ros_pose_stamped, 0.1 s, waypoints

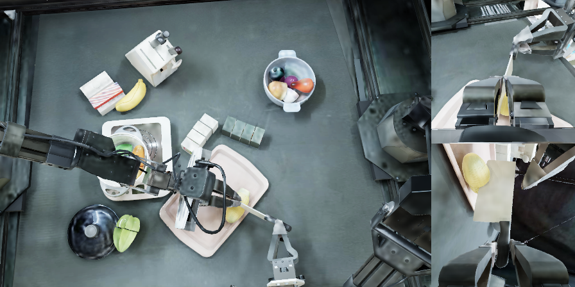R -177 -153 86, 98 1 -18, 17 18 97, 15. L -122 -73 99, -26 -87 -42, -96 29 -1, 0. Camera -213 -29 798, 29 -2 -96, -8 -100 -1
right_pose: {position: {x: -0.1769, y: -0.1528, z: 0.0858}, orientation: {x: 0.488, y: 0.592, z: 0.415, w: 0.489}}
right_gripper: {position: 0.0148}
left_pose: {position: {x: -0.1219, y: -0.0729, z: 0.0987}, orientation: {x: 0.498, y: -0.679, z: 0.323, w: 0.431}}
left_gripper: {position: 0.0000}

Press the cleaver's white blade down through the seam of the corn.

right_pose: {position: {x: -0.1769, y: -0.1528, z: 0.0838}, orientation: {x: 0.488, y: 0.592, z: 0.415, w: 0.488}}
right_gripper: {position: 0.0000}
left_pose: {position: {x: -0.1243, y: -0.0776, z: 0.0854}, orientation: {x: 0.497, y: -0.678, z: 0.323, w: 0.434}}
